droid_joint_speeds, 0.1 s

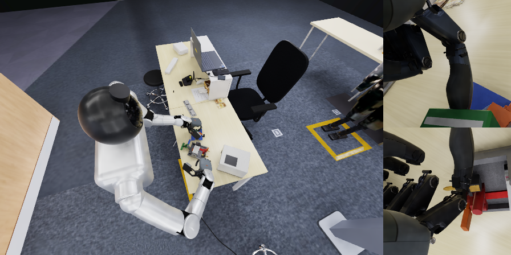R joints -42 -34 67 -82 30 26 -29, 322 -159 71, -31 13 -94, 40 92 0, 38, tips 22 90 51, 6 152 133, -22 87 78, -43 102 82, -63 120 75. L joints -21 -8 -18 -72 -67 -29 24, 439 132 55, 1 -8 -100, -100 -7 -1, 19, tips 20 -60 63, 14 -129 133, -18 -101 59, -38 -117 63, -56 -130 67. Camera 177 -462 1081, 19 52 -83, 94 -34 0

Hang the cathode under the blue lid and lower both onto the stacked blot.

[0.00, 0.00, 0.00, 0.00, 0.00, 0.00, 0.00, 0.61, 0.000, 0.000, 0.000, 0.000, 0.000, 0.000, 0.000, 0.000, 0.000, 0.000, 0.000, 0.000, 0.000, 0.000, 0.000, -0.01, 0.00, 0.00, 0.05, -0.01, 0.04, -0.02, 1.00, 0.000, 0.000, 0.000, 0.000, 0.000, 0.000, 0.000, 0.000, 0.000, 0.000, 0.000, 0.000, 0.000, 0.000, 0.000]
